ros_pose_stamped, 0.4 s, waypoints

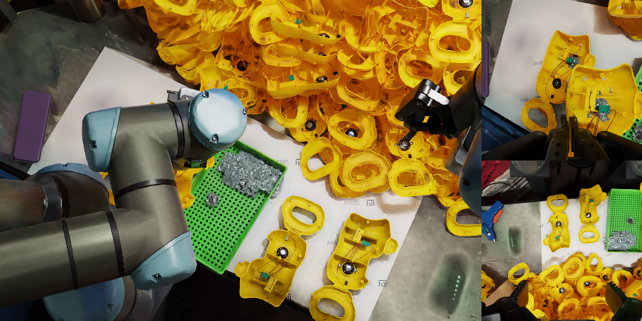R 371 -105 425, -1 0 -100, 0 100 0, 87. L 250 273 139, -7 38 -92, 39 -84 -37, 4. Camera 73 5 998, 27 16 -95, 50 -86 0
right_pose: {position: {x: 0.3707, y: -0.1047, z: 0.4249}, orientation: {x: 0.001, y: -1.000, z: -0.001, w: 0.003}}
right_gripper: {position: 0.0870}
left_pose: {position: {x: 0.2495, y: 0.2727, z: 0.1387}, orientation: {x: -0.960, y: -0.203, z: -0.006, w: 0.195}}
left_gripper: {position: 0.0040}

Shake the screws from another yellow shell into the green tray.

right_pose: {position: {x: 0.3707, y: -0.1047, z: 0.4249}, orientation: {x: 0.002, y: -1.000, z: -0.002, w: 0.003}}
right_gripper: {position: 0.0873}
left_pose: {position: {x: 0.2218, y: 0.2096, z: 0.1587}, orientation: {x: -0.882, y: -0.182, z: 0.015, w: 0.434}}
left_gripper: {position: 0.0001}
